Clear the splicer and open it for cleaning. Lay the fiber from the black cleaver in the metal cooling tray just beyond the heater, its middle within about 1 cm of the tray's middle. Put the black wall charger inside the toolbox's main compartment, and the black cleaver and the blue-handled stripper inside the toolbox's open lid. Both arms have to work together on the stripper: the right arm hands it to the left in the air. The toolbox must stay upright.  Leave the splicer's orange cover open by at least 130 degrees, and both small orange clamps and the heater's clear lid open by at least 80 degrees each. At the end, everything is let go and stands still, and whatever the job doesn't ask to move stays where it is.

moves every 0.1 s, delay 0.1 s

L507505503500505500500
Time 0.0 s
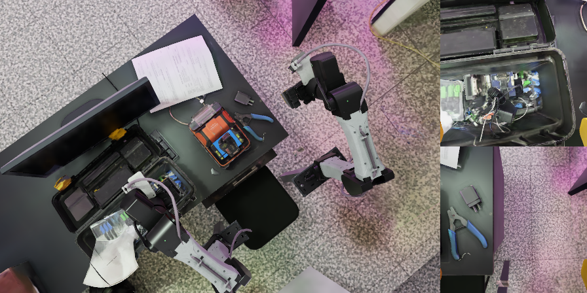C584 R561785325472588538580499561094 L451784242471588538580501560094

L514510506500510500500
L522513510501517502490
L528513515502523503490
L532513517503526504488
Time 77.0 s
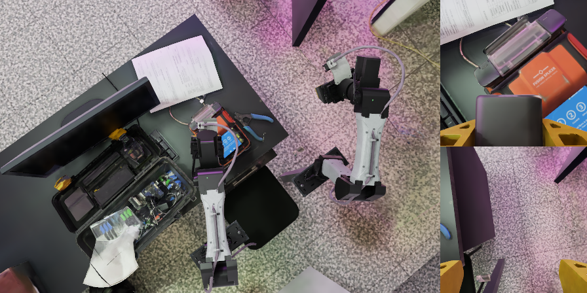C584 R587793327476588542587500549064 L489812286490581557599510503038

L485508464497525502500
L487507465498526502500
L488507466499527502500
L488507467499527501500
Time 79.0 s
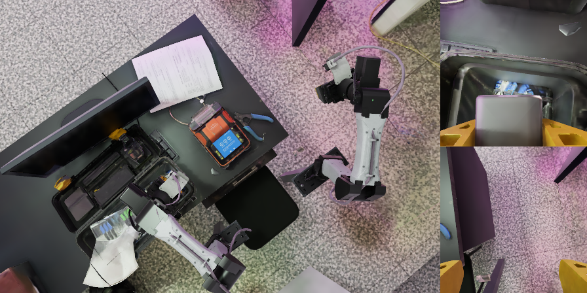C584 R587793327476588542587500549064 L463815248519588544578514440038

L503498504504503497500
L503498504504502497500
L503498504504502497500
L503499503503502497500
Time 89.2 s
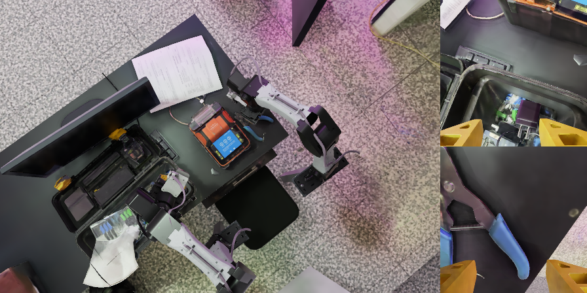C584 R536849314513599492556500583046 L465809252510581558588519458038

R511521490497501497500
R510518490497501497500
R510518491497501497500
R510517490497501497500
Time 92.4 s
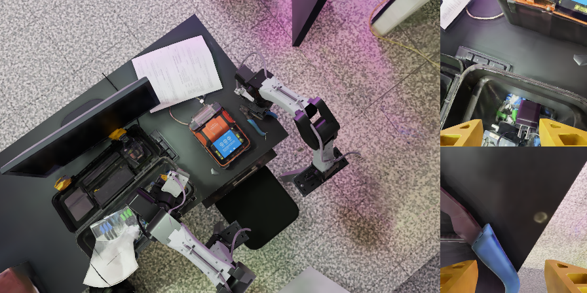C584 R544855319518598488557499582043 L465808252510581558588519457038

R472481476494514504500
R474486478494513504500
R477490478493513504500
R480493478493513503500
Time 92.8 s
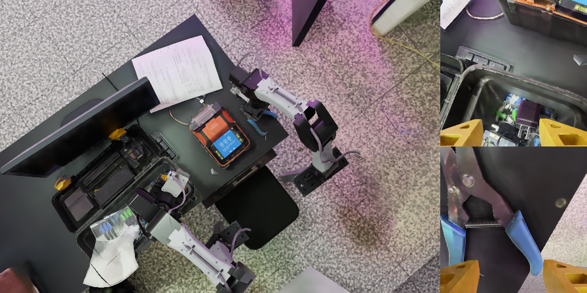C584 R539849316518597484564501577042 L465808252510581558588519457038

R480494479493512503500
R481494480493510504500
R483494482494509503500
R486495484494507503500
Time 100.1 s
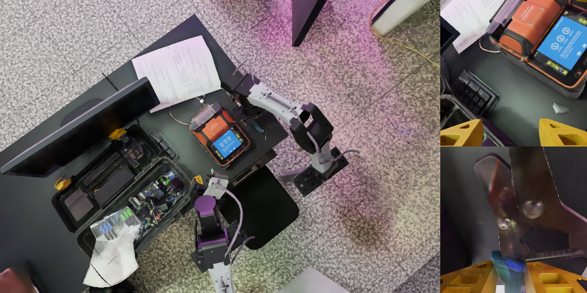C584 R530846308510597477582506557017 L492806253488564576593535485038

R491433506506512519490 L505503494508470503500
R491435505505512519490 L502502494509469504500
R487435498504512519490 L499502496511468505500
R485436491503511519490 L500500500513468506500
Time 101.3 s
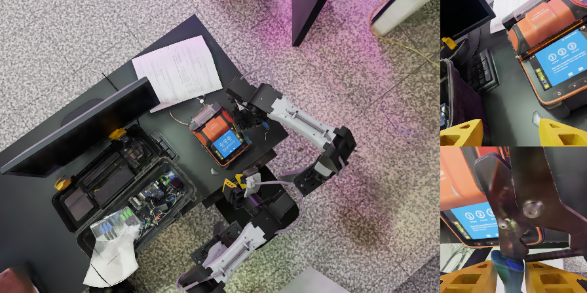C584 R520818295479595478589528537017 L511812254444547568582544537038

R476468476499504511490 L508488509515493499500
R479468481499504511490 L504487506513495498500
R480468484500504511490 L502486505511498499500
R480468483500503511490 L501487505509499500500
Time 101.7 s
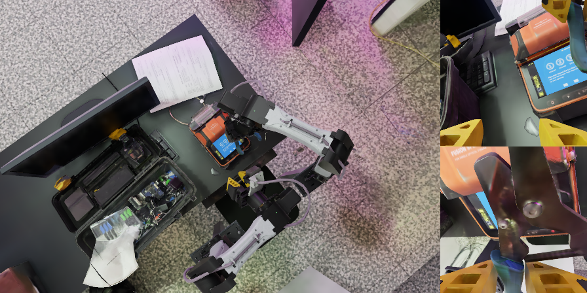C584 R513817287476594476588531535017 L513812255440543567580540546038

R482468484499502510490 L501488504508500501500
R485469487499502510490 L501488504507500501500
R486471490500502510490 L500490503506500501500
R489473493500502509490 L500493503504500501500
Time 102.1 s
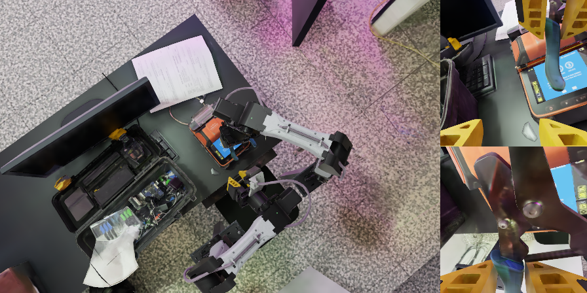C584 R509816282474593475588534534017 L513810256440540569579537548038

R490473493500501509490 L500496501
R489473493500501509490 L500498500
R488473491500500509490
R488473491500500509490
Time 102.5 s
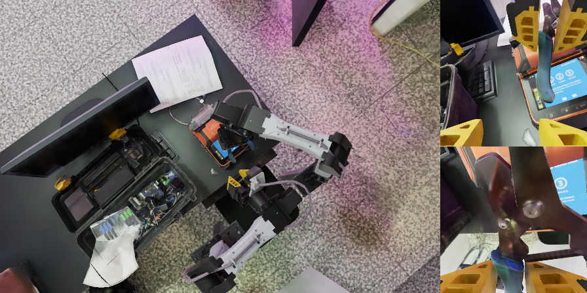C584 R508815280473593475588535532017 L513808256439538570579537549038

R489473493500501509490
R491474496500501508490
R493474498500500508490
R493474498500500508490
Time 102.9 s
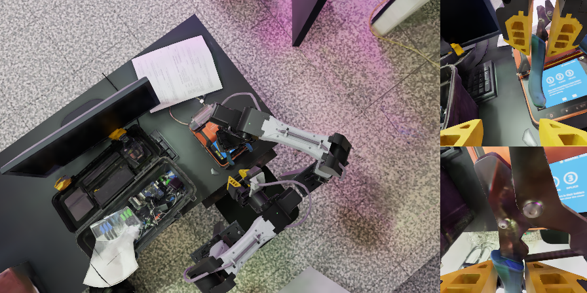C584 R506815279472593475588536532017 L513808256439538570579537549038

R494475498500500508490
R494476498500500508490
R496480498500500506490
R499485498500500504490
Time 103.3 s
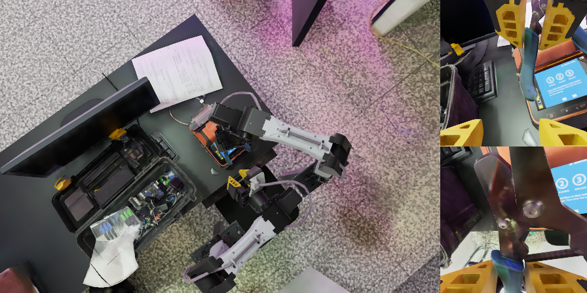C584 R505812279468591475587539532017 L513808256439538570579537549038

R501488498501500503490
R502493499
R501497499
hold
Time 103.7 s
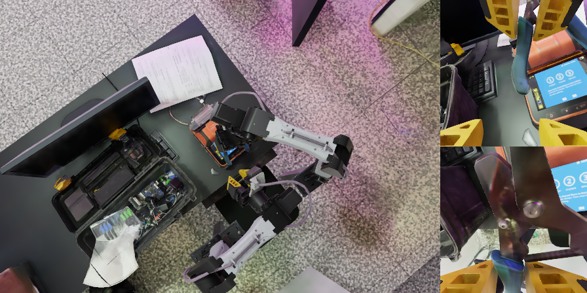C584 R504809278465590475585542532017 L513808256439538570579537549038

hold
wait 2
L497501506
L495502512
L489505516498500502500
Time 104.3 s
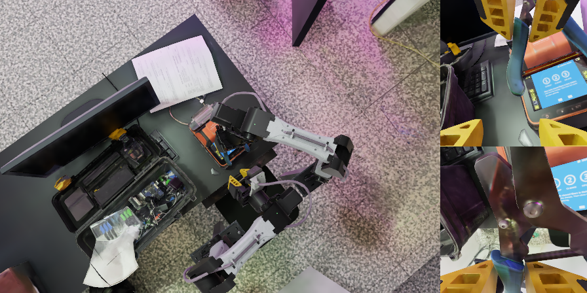C584 R504808278465590475585542532017 L515808258441538571581533549038

L483508516495500506500
L483512508492501509500
L485513506491501510500
L486513507492501508500
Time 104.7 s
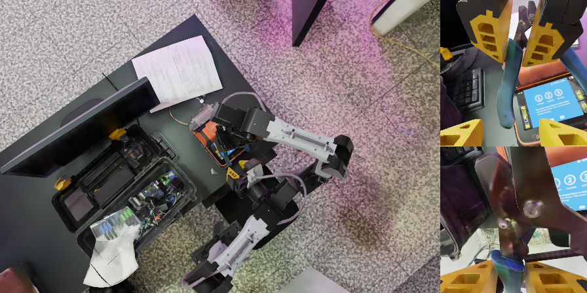C584 R504808278465590475585542532017 L513807264442537572581529551038

L486512507493500507500
L486513504493500507500
L487512504494500506500
L487512503494500505500
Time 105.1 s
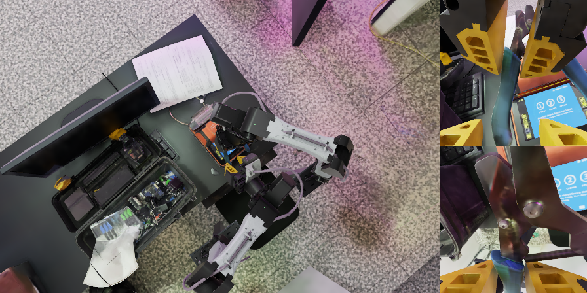C584 R504808278465590475585542532017 L511808267441537572581531550038

L488511501494500505500
L489511501494500504500
L489511502495500504500
L489511502495499504500
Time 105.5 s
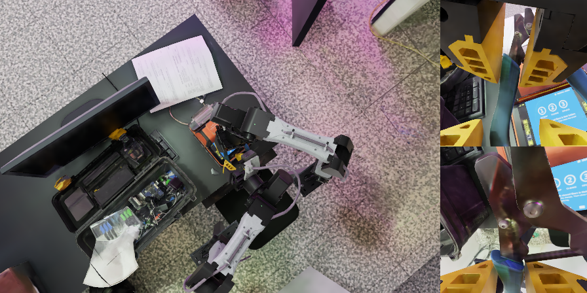C584 R504808278465590475585542532017 L510808270441537572581533549038

L489512499495499504500
L491511497496499503500
L492511497496499503500
L492512497496499503500
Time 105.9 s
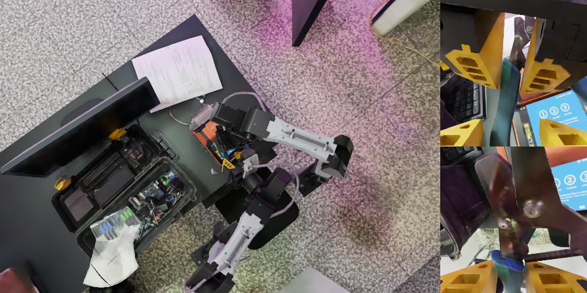C584 R504808278465590475585542532017 L509808270441537572581534549038

L492512497496499503500
L494509497497499502500
L497505498
L498502499
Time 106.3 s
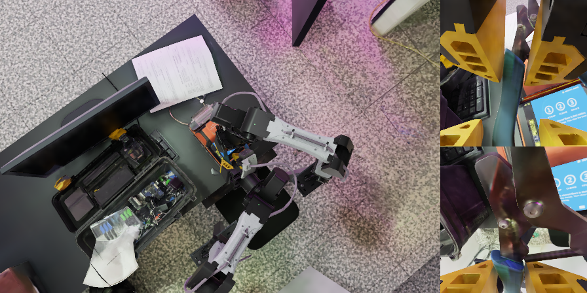C584 R504808278465590475585542532017 L508810270440538570580537548038

L498502500500500500462
L499501500500500500462
L501500500500500500484
L500500499499500500484
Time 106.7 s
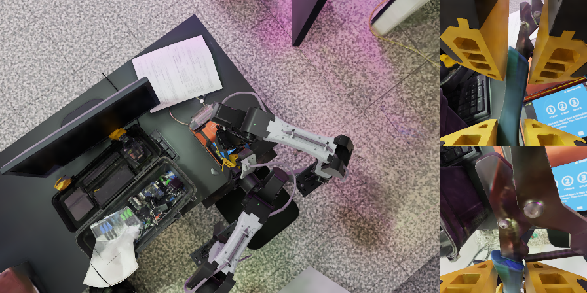C584 R505809278466591476585541532017 L507811270439538570579537549017

L500500500500500500484
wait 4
R499500500499500500520
R500500500499500500520
R500500500499500500516
hold
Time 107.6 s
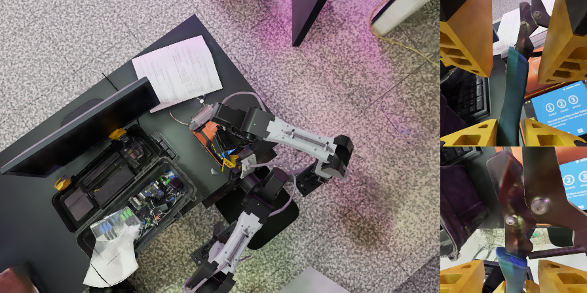C584 R505808278465590475585541532035 L508811270440539570580537548017

L499498500
L499498500
R499492506501500502500 L499498500
R499483512502500504500 L499498500
R505474515502499503500 L499498500
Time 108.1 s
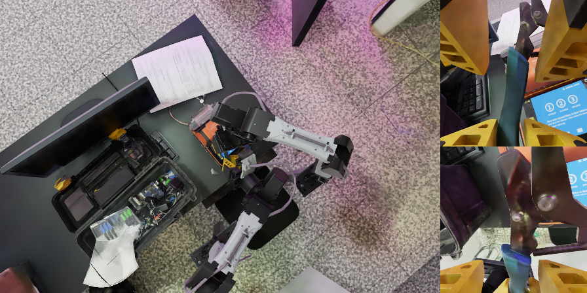C584 R504807278464590475585543532035 L508811270440539570580537548017

R513471519 L499498500
R511483517505492500509
R507497516509485500509
R501509514512479500510 L503501492
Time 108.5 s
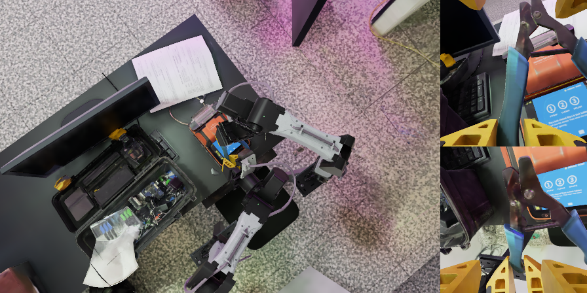C584 R507798283463590476583543534042 L507811270439538570579537548017

R499514516515477500506 L506503484501500499490
R498514517517477501508 L493500478503494496490
R498513519518477502506 L480495477506487492490
R497512519518478502508 L467489484509482491490
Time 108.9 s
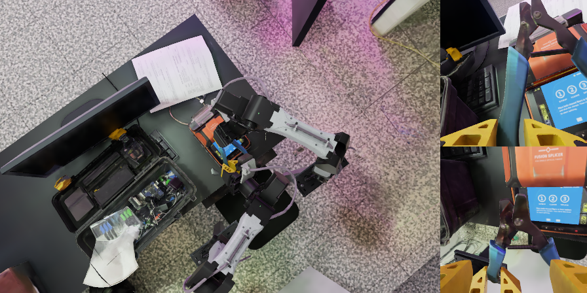C584 R506801286467592478573540556052 L505813264437540566577542548017

R498514518517479501506 L463485494511480490490
R500514516514483500500 L469484499509483492490
R501516515513483499505 L469483500507484493490
R501518515513483498505 L467481502507484493490
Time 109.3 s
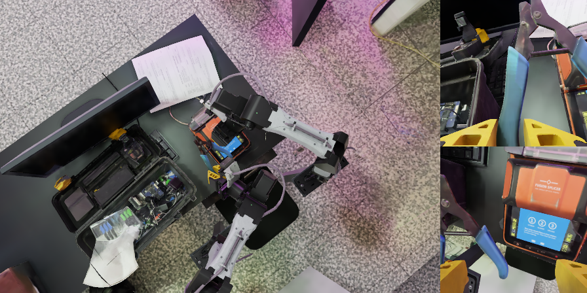C584 R504802289465592485558534574060 L493811260426540555567535565017

R502519513512485497500 L471482502506486493490
R503521514512485497506 L471482501505487493490
R503521514513484497506 L468482502505486492490
R504519512511486497500 L472484502504488493490
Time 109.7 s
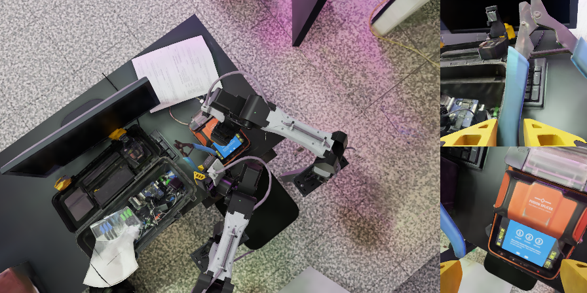C584 R502804292464593490545527585067 L482808259419541542555530578017

R505519512511484497505 L471485502503488494490
R505519513512483497505 L468486502503487493490
R505518512511485497500 L472487503502488494490
R506518512511484497505 L472490504502488494490
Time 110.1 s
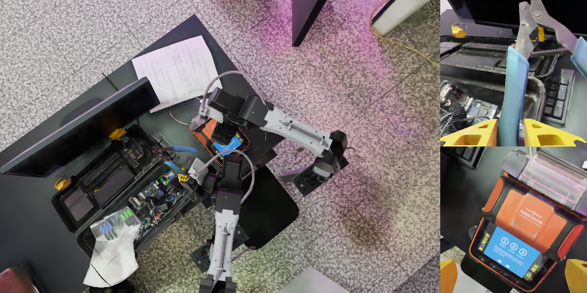C584 R502806295464593493531519593072 L470805257414544528541525588017

R506518512511482497505 L468492503501486493490
R507517510510485497500 L473494502501488494490
R507517510510484497500 L472496502503488494490
R507517509511482497500 L468498502504486493490
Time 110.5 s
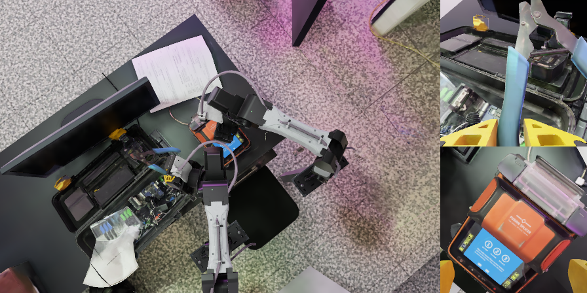C584 R501809297464593496516510598076 L459804256413547513527525593017

R507515508510485497500 L472497503504488494490
R509515508510483497507 L471500503505487494490
R509515508510482497507 L468503502505485494490
R509513507509484497500 L472502502505487494490
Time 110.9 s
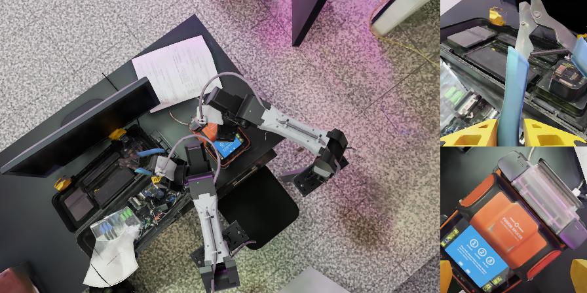C584 R501812298464593497499502600081 L448805255414551499513523596017

R510512507509483497500 L472505502506486494490
R510513506509482497500 L469506501507485494490
R510512506508484497500 L471506502506486495490
R511512505508483497506 L470509501506486495490
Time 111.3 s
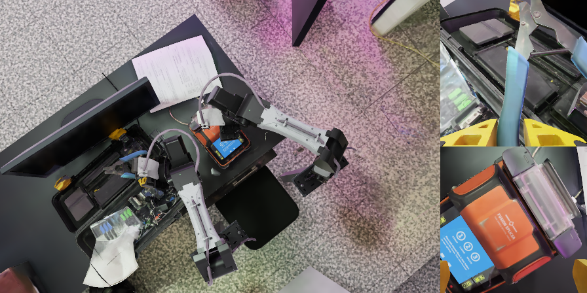C584 R501815300465594498482495598083 L438808253418555485497522598017

R512512505509481497506 L467509502507485495490
R512512504508483497500 L471507502507486496490
R512511503508482497500 L469509502507485496490
R512510503508482498500 L468509503507485496490
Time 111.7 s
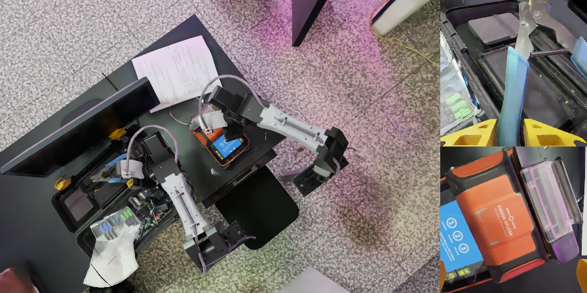C584 R503817300467594498466490593088 L427812251423558473482521596017

R512509504507483498500 L469508503507485497490
R511510503507485498506 L473508502507487497490
R510510503506487498506 L477506503507489498490
R511511501505489498500 L479505503507490498490
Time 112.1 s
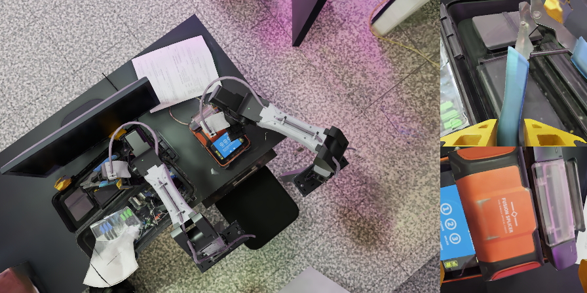C584 R504820301468595498451486586092 L418815250430561463468519593017

R510510502505490498500 L482504503505491498490
R510509502504492498500 L486504504505492498490
R510507502504494499500 L488503505505494499490
R509509503503496499500 L490502504505495499490
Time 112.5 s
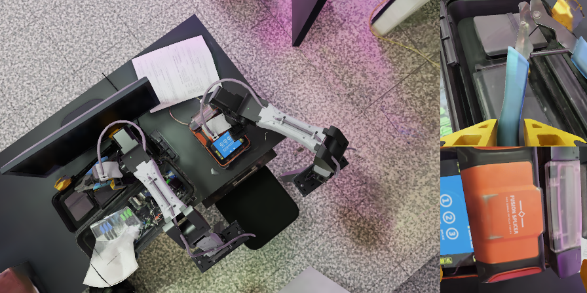C584 R504822301469595497443484581093 L413817249435563458460518590017

R509510502503498499500 L490502502504495499490
R508509503 L490502502503495498490
R508510502 L490503501503495498490
R508507502 L492503503503496498490
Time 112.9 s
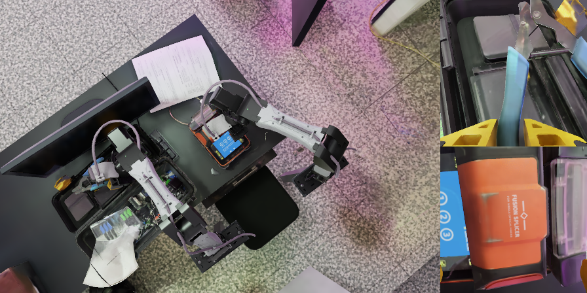C584 R504825301468595497441482579093 L410818249437564456456518588017

R509506502 L495501503503497499490
R509505502 L497500504503498499490
R509504502 L498500504503499499490
R509504502 L498500504503499499490
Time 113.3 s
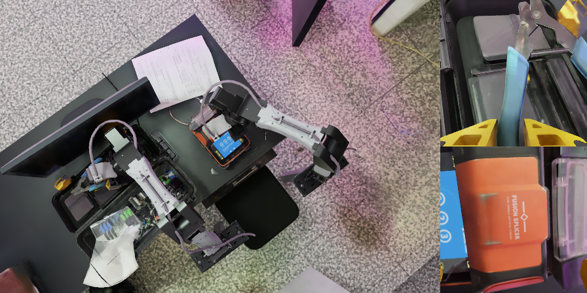C584 R504826301468595498441482579093 L409819249438564455455518587017

R509503502 L498500504503499499490
R507501502 L498500503
R504498501 L498501502
R502498500
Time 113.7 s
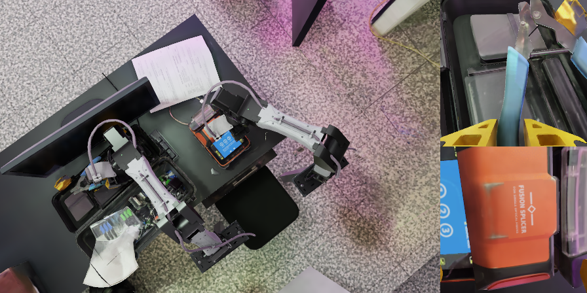C584 R506827302470595498441483579093 L409818250439566456454516587017

hold
hold
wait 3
L499506500498500499490
L498512500496500497490
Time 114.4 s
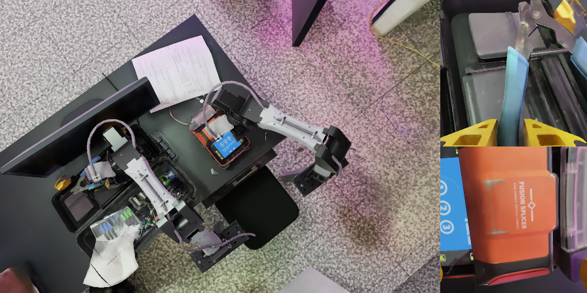C584 R506827302469595499441482579093 L408819250439566456454515587017

L496520500494500495490
L495524500493500494490
L496517500495500496490
L497515501496501496490
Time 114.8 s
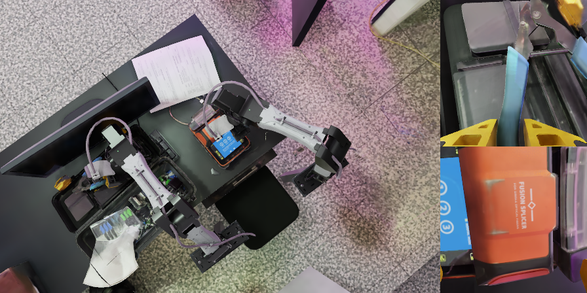C584 R506827302469595499441482579093 L407825250443566452454523586017

L497512501496501496490
L497510501496501497490
L498512500497501497490
L498511500
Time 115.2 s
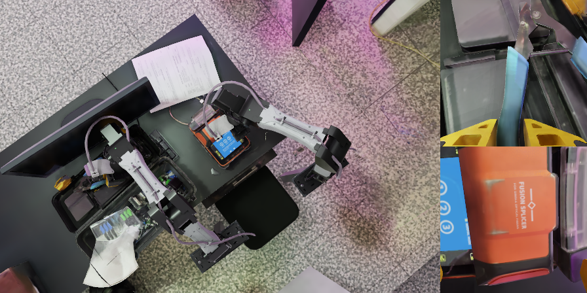C584 R506827302469595499441482579093 L406830251445567449455527585017

L498507500
L499508499
L499510500
L499512500
